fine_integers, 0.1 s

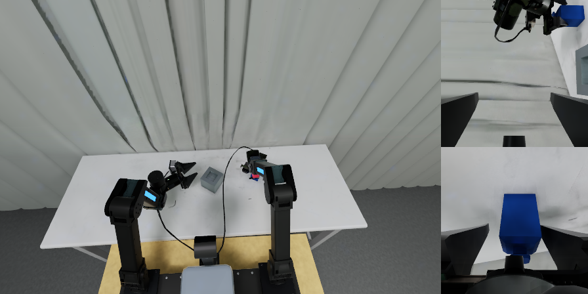R 487 -271 51, 41 -26 -87, 50 86 -2, 72. L 426 59 209, 53 -85 -1, -2 0 -100, 84. Camera -97 -37 1002, 64 -3 -77, -5 -100 0
48737,-27138,5113,6844,25615,-2044,7186,42612,5855,20941,-5614,19199,-19071,8380

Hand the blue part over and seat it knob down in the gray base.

49250,-27109,4570,6756,25659,-1901,6192,42612,5855,20941,-5624,19199,-19076,8380
